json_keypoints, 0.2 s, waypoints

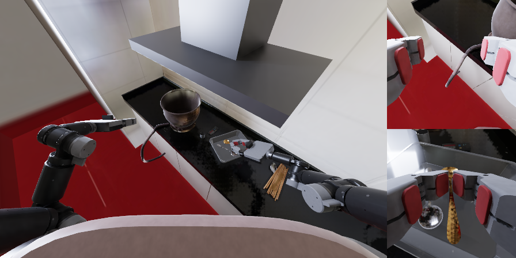R 614 -271 46, 64 54 -55, 65 -76 0, 11. L 619 425 285, 75 3 -66, 0 -100 -4, 106. Base. Camera 79 -1 859, 64 1 -77, 1 -100 -1
{"right": {"points": [537.8, -335.9, 112.0, 604.2, -258.9, 46.3, 624.5, -282.7, 46.4]}, "left": {"points": [528.8, 422.4, 364.0, 618.8, 362.5, 282.2, 619.1, 488.4, 287.6]}, "base": [0.0, 0.0, 0.000]}

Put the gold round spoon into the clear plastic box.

{"right": {"points": [540.4, -335.3, 109.9, 607.2, -258.5, 44.5, 627.3, -281.9, 44.8]}, "left": {"points": [528.1, 422.4, 362.7, 617.8, 362.7, 280.6, 618.2, 488.3, 285.9]}}
